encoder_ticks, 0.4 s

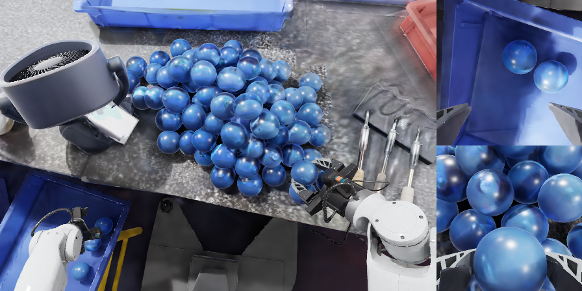R joints -107 -62 101 -122 -12 38 61, 373 -194 75, 50 50 -71, 77 -64 10, 63. L joints 122 -65 -101 -84 71 1 -45, 158 455 -218, 15 22 -96, -98 -11 -18, 78. Camera 212 5 765, 28 4 -96, 14 -99 0
831,1347,3197,661,1916,2477,2746,63,3438,1312,902,1095,2854,2059,1530,78

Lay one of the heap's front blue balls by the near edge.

820,1358,3220,616,1924,2512,2766,46,3438,1312,902,1095,2854,2059,1530,78
